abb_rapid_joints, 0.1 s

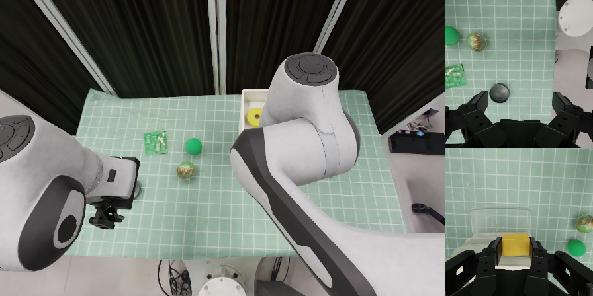R joints 18 -9 0 -131 1 123 151, 463 -93 282, 0 2 -100, -3 100 2, 35. L joints 0 -40 0 -153 -1 113 46, 333 248 304, -1 -2 -100, -100 0 1, 85. Camera 233 5 869, 38 3 -92, 4 -100 -1
T_ROB_R: MoveAbsJ [18.5,-9.3,-0.2,-131.4,1.2,122.5,151.1], vmax, fine, tool0;
T_ROB_R: g_MoveTo 35.3;
T_ROB_L: MoveAbsJ [0.0,-39.6,0.3,-153.3,-0.9,113.4,45.7], vmax, fine, tool0;
T_ROB_L: g_MoveTo 84.9;

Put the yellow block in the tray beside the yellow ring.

T_ROB_R: MoveAbsJ [18.5,-1.3,0.0,-119.0,-0.2,117.8,152.4], vmax, fine, tool0;
T_ROB_R: g_MoveTo 0.8;
